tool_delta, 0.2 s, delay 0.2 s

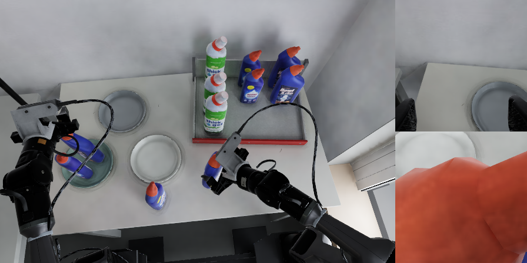R 51 781 219, -55 73 40, 60 1 80, 88. L -365 628 310, -21 47 86, 97 0 23, 65. Camera 974, 0 92 39, 100 0 0

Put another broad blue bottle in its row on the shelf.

R498563490483499518477 L500500500500500500501
